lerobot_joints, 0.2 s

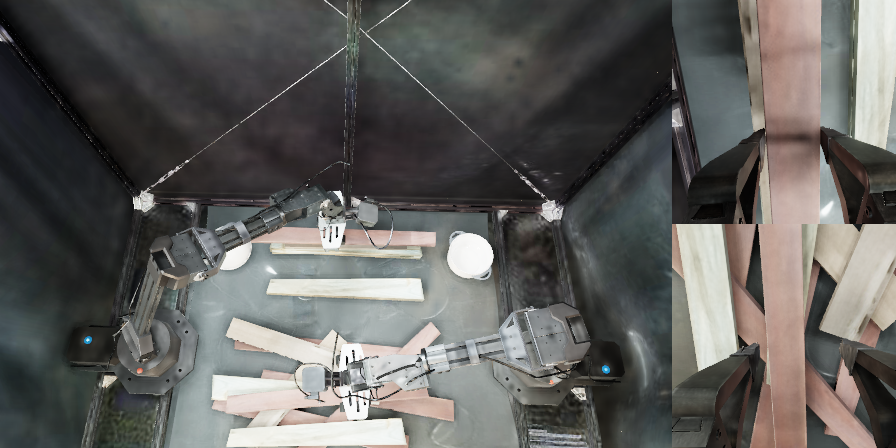R joints 10 16 4 -2 56 6, -81 -2 119, -3 25 -97, 100 10 -1, 62. L joints 35 31 -19 -7 69 37, 287 19 112, -1 -21 -98, -100 0 1, 41. Camera -190 11 1251, 41 1 -91, 3 -100 0
{"right_j1.pos": 10.5, "right_j2.pos": 15.8, "right_j3.pos": 4.1, "right_j4.pos": -2.2, "right_j5.pos": 55.7, "right_j6.pos": 6.4, "right_grip.pos": 99, "left_j1.pos": 35.1, "left_j2.pos": 31.0, "left_j3.pos": -18.6, "left_j4.pos": -7.2, "left_j5.pos": 68.7, "left_j6.pos": 37.4, "left_grip.pos": 65}

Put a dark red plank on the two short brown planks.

{"right_j1.pos": 11.4, "right_j2.pos": 18.7, "right_j3.pos": 0.3, "right_j4.pos": -2.7, "right_j5.pos": 56.4, "right_j6.pos": 7.0, "right_grip.pos": 100, "left_j1.pos": 35.8, "left_j2.pos": 31.5, "left_j3.pos": -20.0, "left_j4.pos": -7.6, "left_j5.pos": 68.4, "left_j6.pos": 38.0, "left_grip.pos": 45}
